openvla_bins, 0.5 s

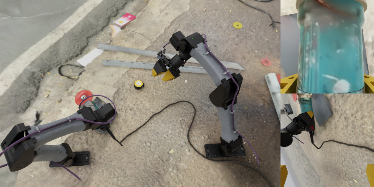R 96 -83 847, -69 61 39, 57 14 81, 93. L -226 122 919, -19 -2 98, 75 -65 13, 61. Camera 945, -1 -46 -89

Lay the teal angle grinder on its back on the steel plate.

128 128 128 128 128 128 254 126 143 153 128 128 128 56
